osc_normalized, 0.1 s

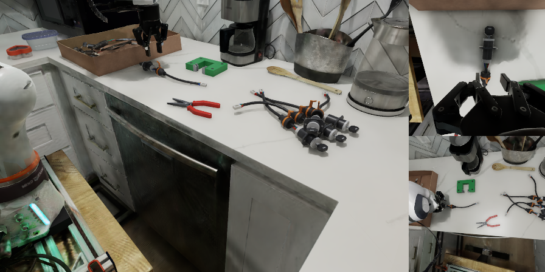R 545 254 86, -1 1 -100, 100 6 -1, 44. Camera 37 -607 392, 54 61 -58, 75 -67 -2

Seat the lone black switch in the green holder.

[-0.002, 0.002, -0.001, 0.000, 0.000, 0.000, -0.05]
